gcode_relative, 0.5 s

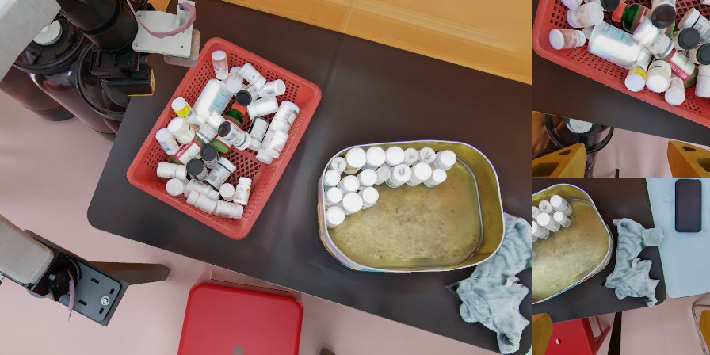R 277 -351 304, 45 1 -89, 1 -100 -1, 94. L 349 280 202, 9 -17 -98, -92 -40 -1, 52. Camera 164 8 768, 19 8 -98, 44 -90 1

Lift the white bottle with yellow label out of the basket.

T2 G91 G1 X10.0 Y-14.3 Z-35.3 A2.1 B4.1 C-16.7 S36.6
